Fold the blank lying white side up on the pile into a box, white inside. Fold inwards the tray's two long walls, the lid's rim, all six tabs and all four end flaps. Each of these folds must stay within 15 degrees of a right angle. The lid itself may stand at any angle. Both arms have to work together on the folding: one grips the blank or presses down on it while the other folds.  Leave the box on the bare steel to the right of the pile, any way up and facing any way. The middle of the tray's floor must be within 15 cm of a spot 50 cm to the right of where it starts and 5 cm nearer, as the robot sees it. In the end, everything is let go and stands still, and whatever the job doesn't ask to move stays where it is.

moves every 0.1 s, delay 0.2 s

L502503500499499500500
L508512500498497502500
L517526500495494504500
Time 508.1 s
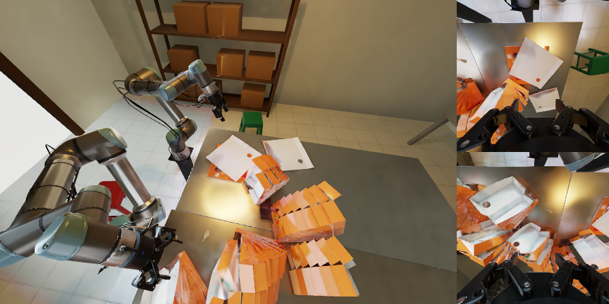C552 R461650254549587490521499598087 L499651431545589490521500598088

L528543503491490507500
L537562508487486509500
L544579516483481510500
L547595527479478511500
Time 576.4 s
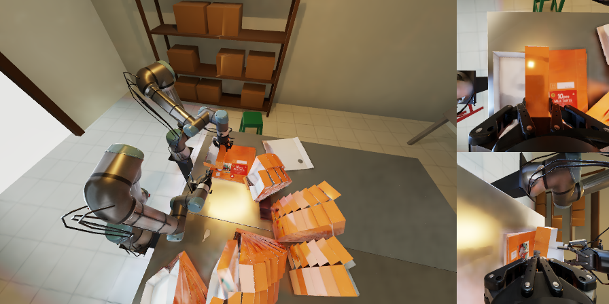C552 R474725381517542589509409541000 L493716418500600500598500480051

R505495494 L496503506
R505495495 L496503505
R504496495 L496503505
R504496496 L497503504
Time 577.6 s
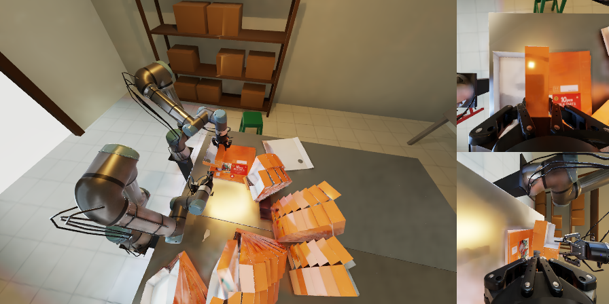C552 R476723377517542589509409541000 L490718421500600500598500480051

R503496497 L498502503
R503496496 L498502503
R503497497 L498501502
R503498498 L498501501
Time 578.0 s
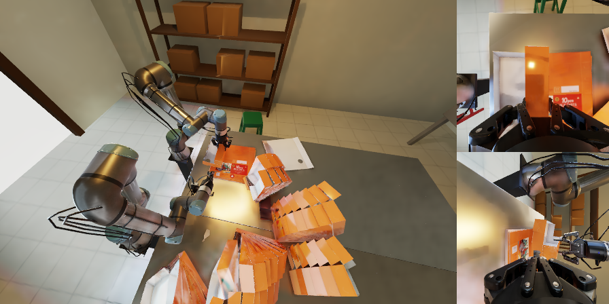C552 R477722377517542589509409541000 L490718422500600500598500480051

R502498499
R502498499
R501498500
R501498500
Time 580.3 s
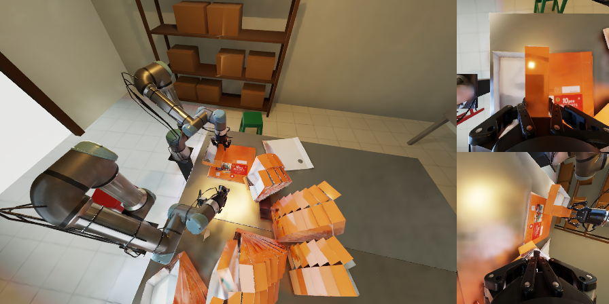C552 R503705336542559569499424565000 L489718422500600500598500480051

R496439380473511493500
R478431373470511495500
R478444399475509497500
R461436393472510499500
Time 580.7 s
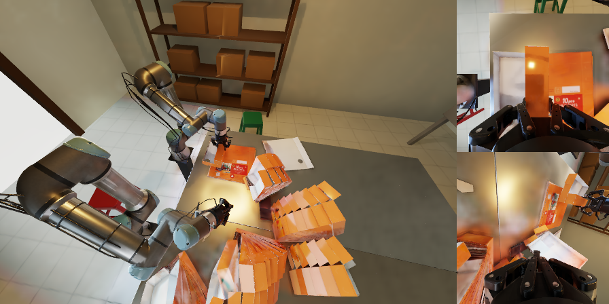C552 R506690304554569549501442581000 L489718422500600500598500480051

R444432396471510501500
R451446419477508501500
R437442422475508503500
R427442430475508506500
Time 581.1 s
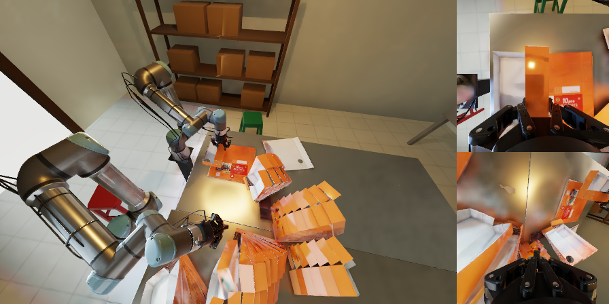C552 R498676281558576530507459591000 L489718422500600500598500480051

R417440436474508508500
R412443446475508509500
R416449459478507509500
R428460472482505509500
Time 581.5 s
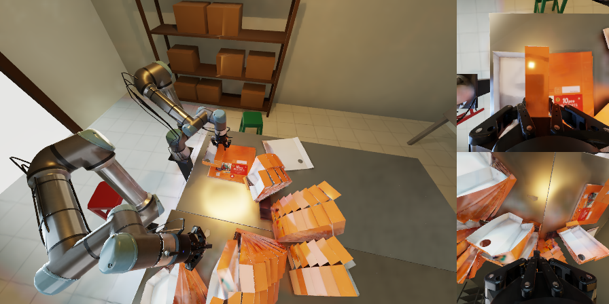C552 R480660261555583506516482597000 L489718422500600500598500480051

R446471483487504507500
R464482491492502505500
R479490495496501503500
R489495497
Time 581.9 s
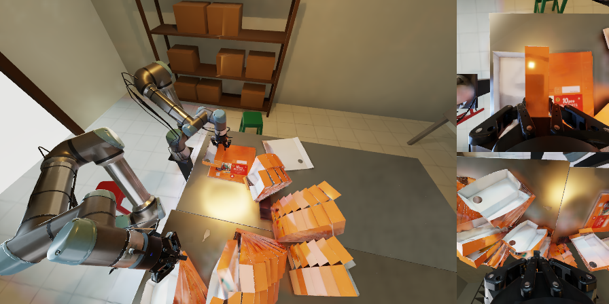C552 R463651255550586492520497598000 L489718422500600500598500480051

R495498498
R498499499
hold
L502500494500503500490
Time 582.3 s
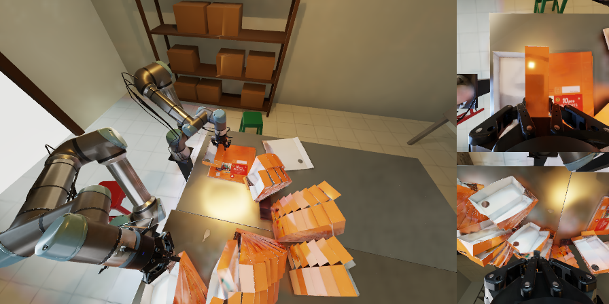C552 R461650254549587491521499598000 L489718422500600500598500480051

L504501476500512500490
L506502449500525500490
L505504416500540500490
L499508383500554500490
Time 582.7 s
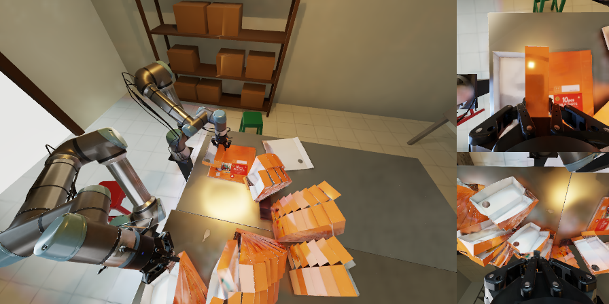C552 R461649254549587490521499598000 L490719419500600500597500474051

L486511355500566500490
L484510380500554500490
L468514367500559500490
L472511404500543500490
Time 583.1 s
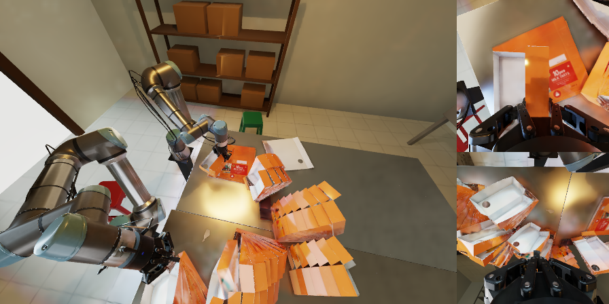C552 R461649254549587490521499598000 L490720391500600500576500435051

L456515388500551500490
L438518377500557500490
L446515399500547500490
L432518395500551500490
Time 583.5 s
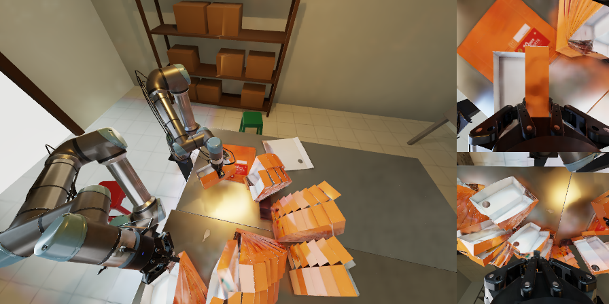C552 R461649254549587490521499598000 L482723364500600500543500410051

L425519401500549500490
L423519410500547500490
L433517428500538500490
L452512452500526500490
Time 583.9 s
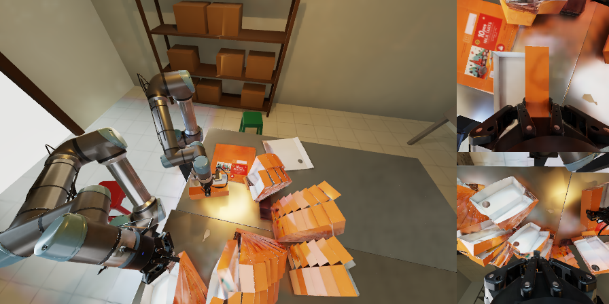C552 R461649254549587490521499598000 L468727342500600500507500400051

L470508472500516500490
L484504486500508500490
L492502493500504500490
L496501497
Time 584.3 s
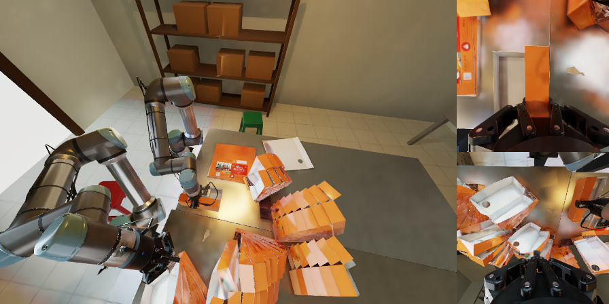C552 R461649254549587490521499598000 L455730328500600500480500402051

L498500498
L499500499
hold
hold
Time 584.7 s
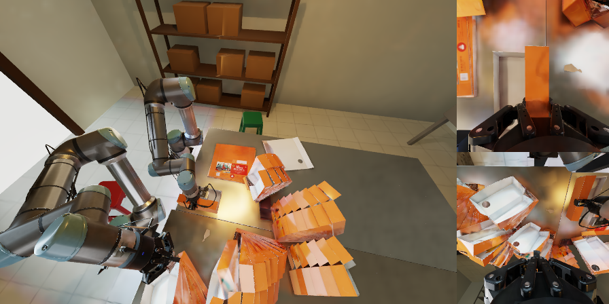C552 R461649254549587491521499598000 L454731327500600500479500402051

L500503501
L500505501
L500507501
L500508501
L500508501
L500508501
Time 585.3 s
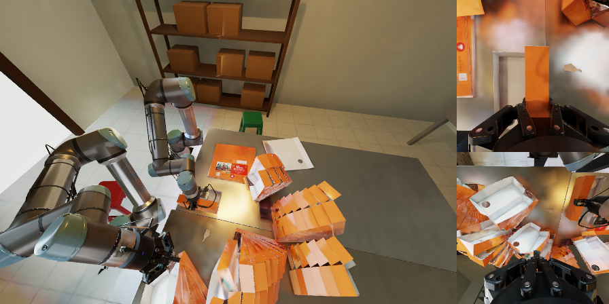C552 R461649254549587491521499598000 L454732327500600500478500402051

L500507501
L500506501
L500505501
L500505502
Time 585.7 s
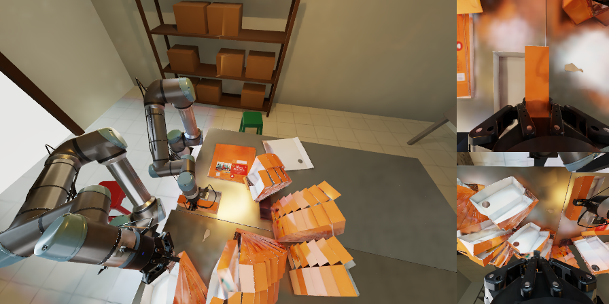C552 R461649254549587491521499598000 L454733327500600500478500402051

L500505502
L500505502
L500505501
L500505501
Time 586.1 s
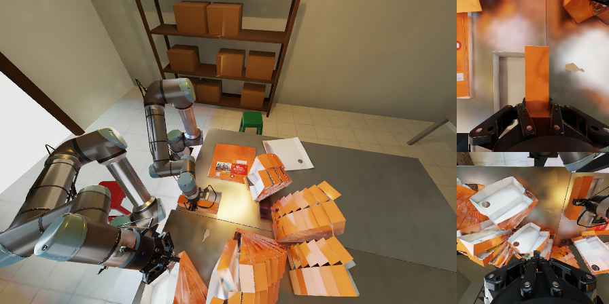C552 R461649254549587491521499598000 L454734327500600500478500402051

L500505501
L501505501
L501505501
L501505501
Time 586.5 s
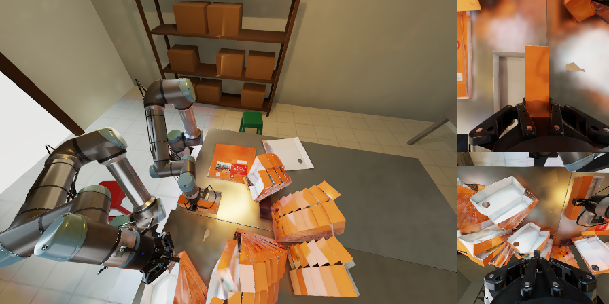C552 R461649254549587491521499598000 L454735327500600500478500402051

L500505501
L500504501
L500503502
L500502502
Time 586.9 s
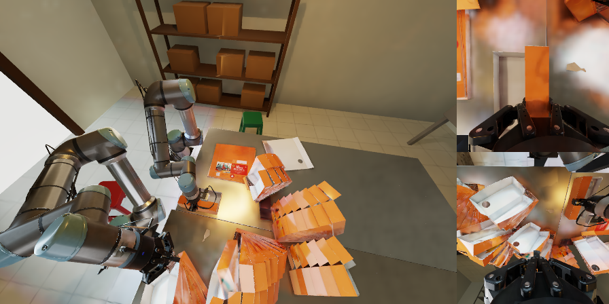C552 R461649254549587491521499598000 L454736327500600500478500402051

hold
L501501501501500500526
L501500501500500500526
L501500500500500500526
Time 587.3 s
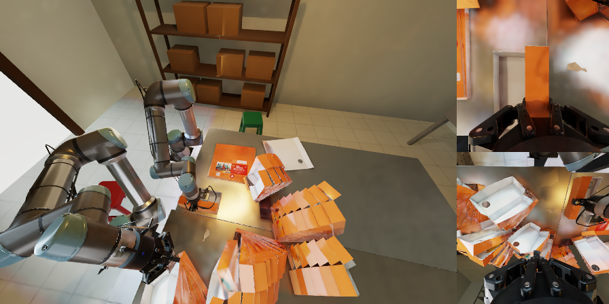C552 R461649254549587491521499598000 L454737327500600500479500402051

L501499500500500500526
L501499500500500500525
L500499500500500500510
hold
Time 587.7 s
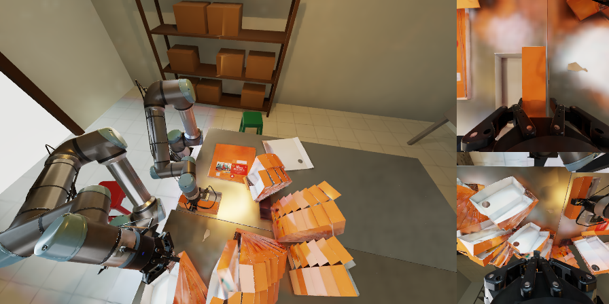C552 R461649254549587491521499598000 L454737327500600500479500402071

hold
hold
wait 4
R500500500500500500540 L500494499500500500512
R500500500500500500540 L500489500500500500512
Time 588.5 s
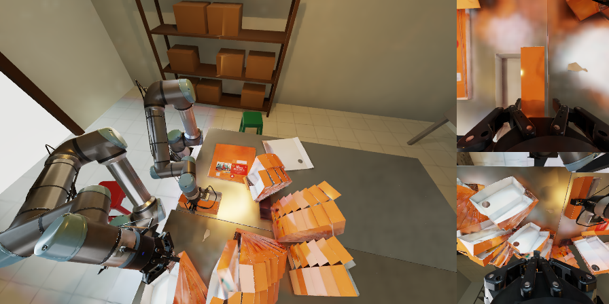C552 R461649254549587491521499598000 L454737327500600500479500402077

R500500500500500500540 L500485500500500500512
R500500500500500500540 L500483500500500500512
R500500500500500500540 L500482500
R500500500500500500540 L500483500
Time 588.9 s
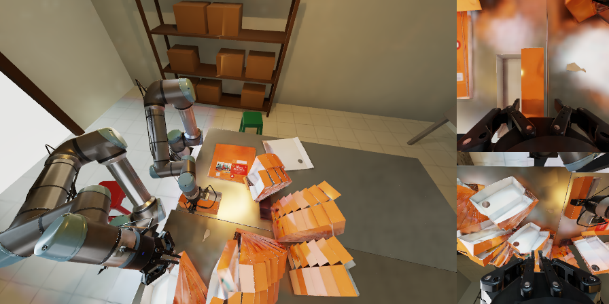C552 R461649254549587491521499598025 L454734327500600500479500402088

R500500500500500500540 L500485500
R500500500500500500540 L500487500
R500500500500500500540 L500488500
R500500500500500500527 L500489500
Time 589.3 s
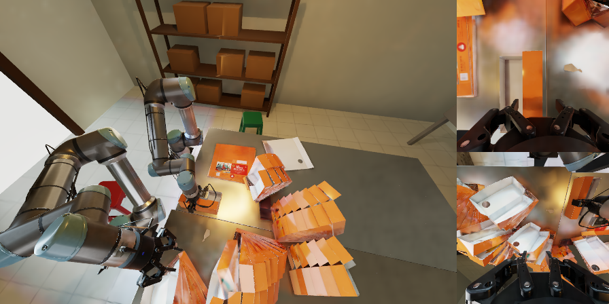C552 R461649254549587491521499598054 L454730327500600500479500402088

R500500500500500500513 L500490500
R500500500500500500508 L500491500
L500491500
L500492500
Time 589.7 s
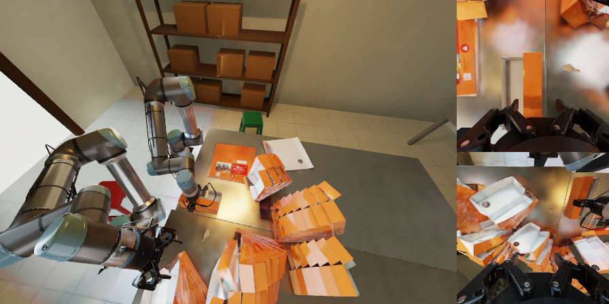C552 R461649254549587491521499598088 L454727327500600500479500402088

L500493500
L500494500
L500494500
L500495500
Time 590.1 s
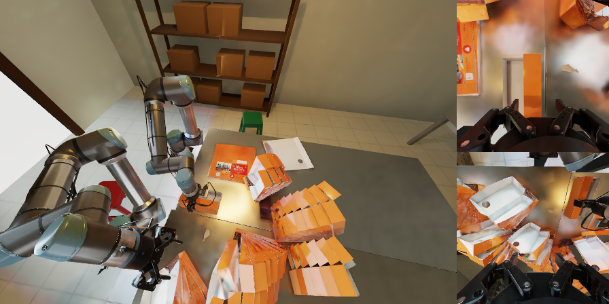C552 R461649254549587491521499598088 L454725327500600500479500402088

L500495500
L500496500
L500496500
L500496500
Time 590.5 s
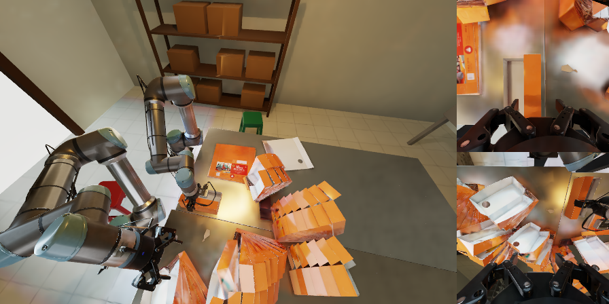C552 R461649254549587491521499598088 L454724327500600500479500402088

L500496500
L500496500
L500496500
L500496500
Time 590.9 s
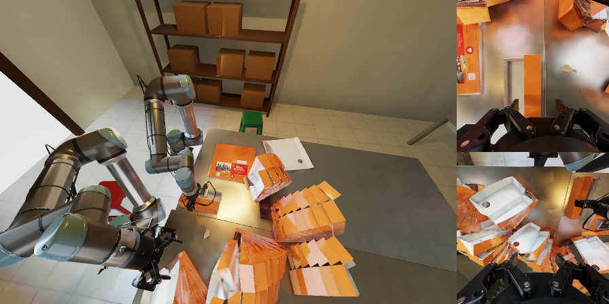C552 R461649254549587491521499598088 L454723327500600500479500402088

L500496500
L500497500
L500498500
hold
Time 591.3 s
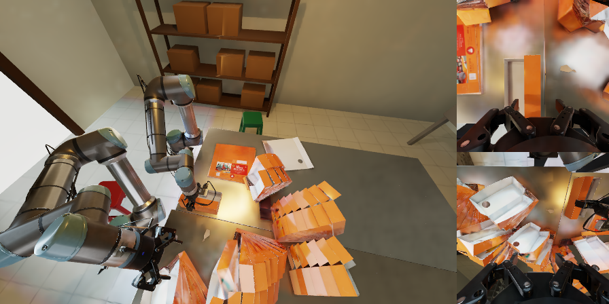C552 R461649254549587491521499598088 L454722327500600500479500402088

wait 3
L502500502
L508498506
L516497513499502500500
L527495523498503501500
L537493533498505501500
L546491544497506502500
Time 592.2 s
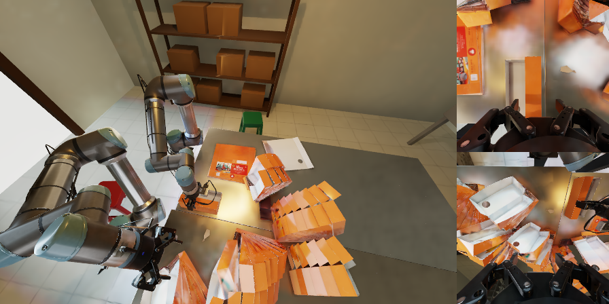C552 R461649254549587491521499598088 L456721329500600499478499403088

L553489554496507502500
L558487565495508502500
L560486575494509501500
L561485584493510500500
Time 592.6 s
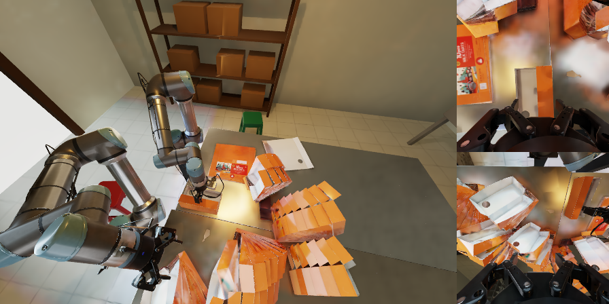C552 R461649254549587491521499598088 L468718339498600497473496404088

L559485592492511499500
L555485599492512498500
L550486605492512497500
L543486609492513496500
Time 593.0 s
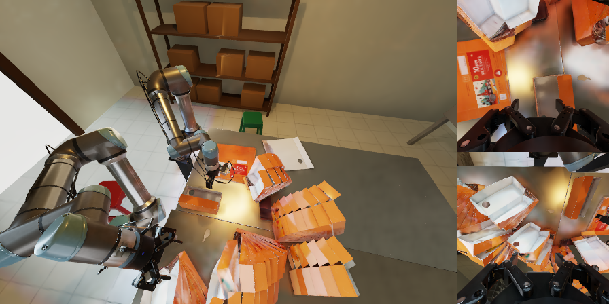C552 R461649254549587491521499598088 L482714359497600491465491407088

L535487612492513495500
L527488612492513493500
L519489611492513492500
L511490608493512491500
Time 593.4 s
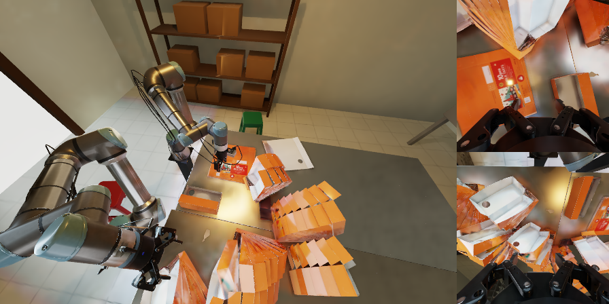C552 R461649254549587491521499598088 L493711386499599484454486412088

L504492602494512490500
L498493596495511490500
L492494589496510489500
L489495580497509490500
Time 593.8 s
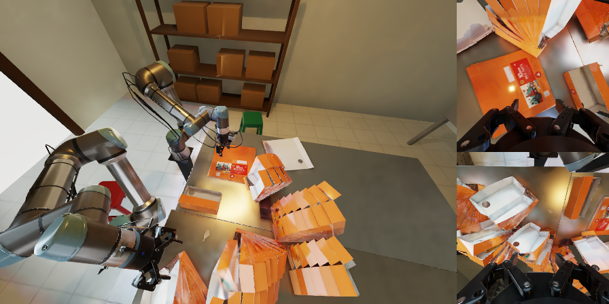C552 R461649254549587491521499598088 L496708411505597478444484418088

L486496571498508490500
L485497561499507491500
L486498551500506492500
L488499540500505494500
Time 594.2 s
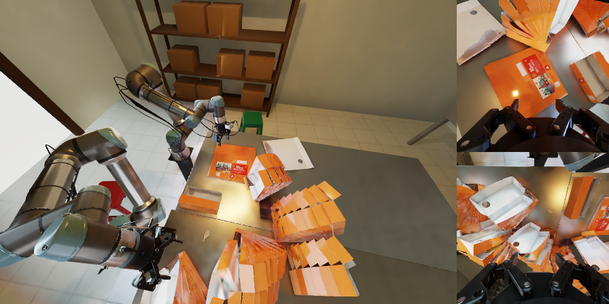C552 R461649254549587491521499598088 L494707428511596475438487423088

L491500529500504495500
L494500518500503497500
L496501510
L498501505
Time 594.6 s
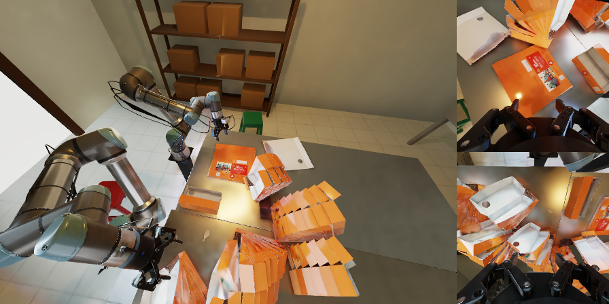C552 R461649254549587491521499598088 L491706439515595475433491426088

L498501503
L499501502
hold
hold
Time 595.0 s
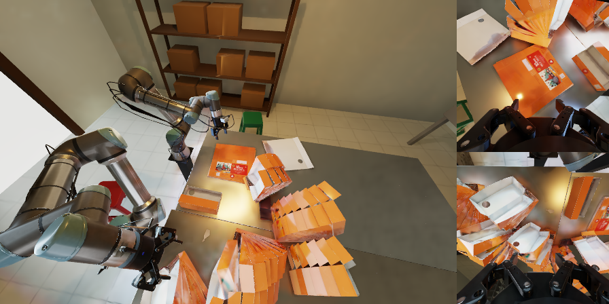C552 R461649254549587491521499598088 L490706440516595474433492427088

hold
L504499498
L514496493498500499500
L530492487496501498500
L551487479493503495500
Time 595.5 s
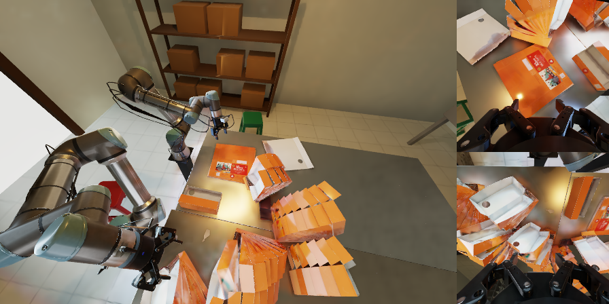C552 R461649254549587491521499598088 L490706441516595474433491427088

L572485472490505493500
L592485466487506491500
L610487461485508489500
L624493459484509487500
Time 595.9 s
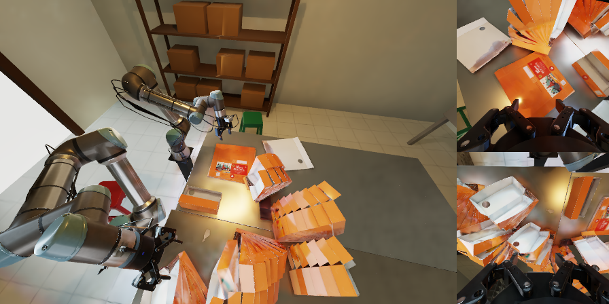C552 R461649254549587491521499598088 L503703435519593468430490429088

L599497468487507490500
L604504469487508488500
L609513470486508487500
L619523470485510485500
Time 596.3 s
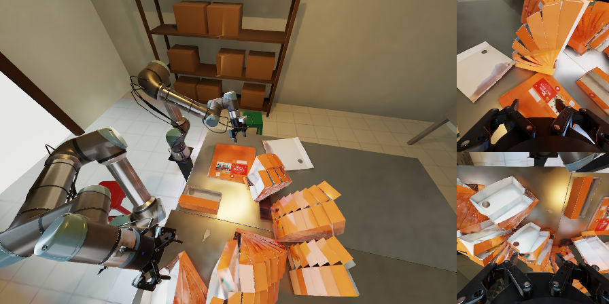C552 R461649254549587491521499598088 L527702427524587457425488435088

L624533471484511484500
L595530479487509487500
L590537482488509487500
L582544486488509486500
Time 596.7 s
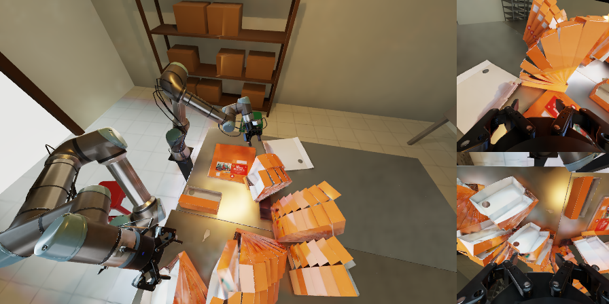C552 R461649254549587491521499598088 L558707419531576443418490443088

L579551488488509486500
L573555490489509486500
L561554492490508487500
L548548494492507489500
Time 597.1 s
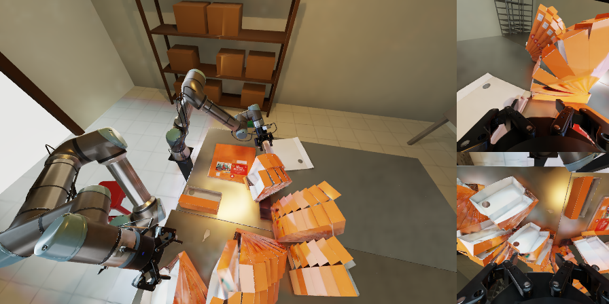C552 R461649254549587491521499598088 L575716416534568435414493449088

L533537496494505491500
L521525498496503494500
L512515499498502497500
L506508499
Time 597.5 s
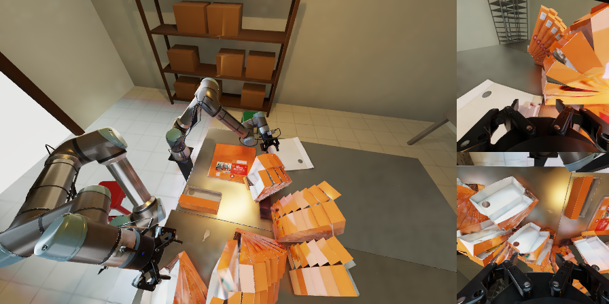C552 R461649254549587491521499598088 L588728415536559427411499455088

L503505499
L502503499
L501502499
hold
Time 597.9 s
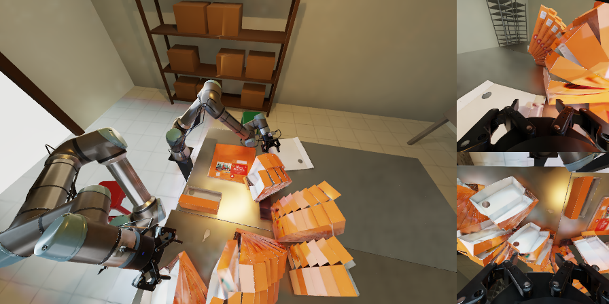C552 R461649254549587491521499598088 L589730415536558427410500456088

hold
hold
hold
L501500498500500500460
L502501496500500500460
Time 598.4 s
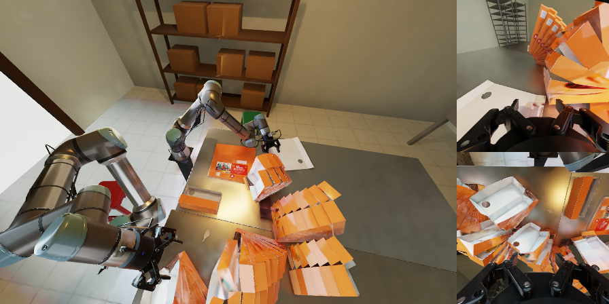C552 R461649254549587491521499598088 L590730415536558427410500456088

L503502494500500500460
L503502493
L504502492500500500460
L504502492500500500460
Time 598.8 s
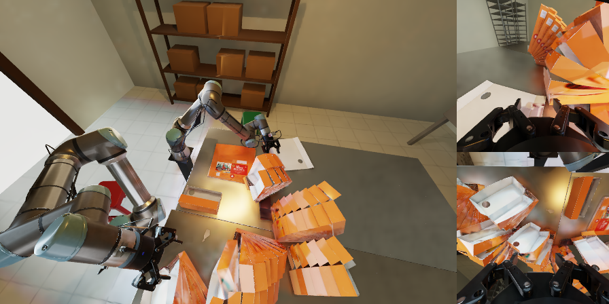C552 R461649254549587491521499598088 L590730414536558427410500456064

L505503489500500500460
L505504485500500500460
L506505482500499500460
L507505480500499499471
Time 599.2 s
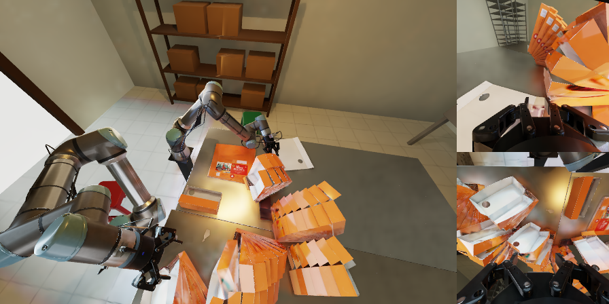C552 R461649254549587491521499598088 L591731411536558426410499456030

L507506479500499499485
L507506478500500499492
L507506478
L506505478
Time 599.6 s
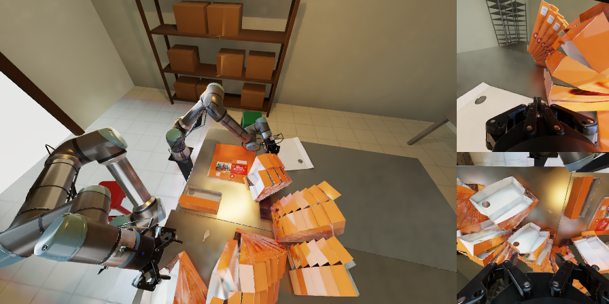C552 R461649254549587491521499598088 L593732406536557427411500455001

L505504483
L501503484
L498503485
L497503487
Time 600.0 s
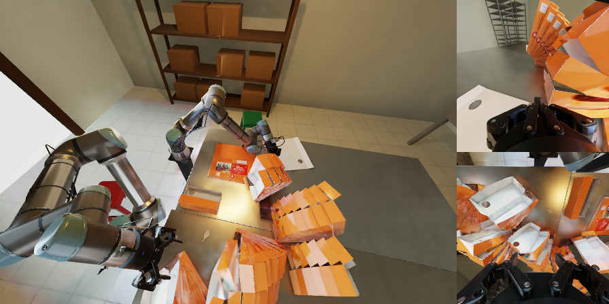C552 R461649254549587491521499598088 L594734402536557427410500456001

L494503488
L492503490
L490502491
L491501492
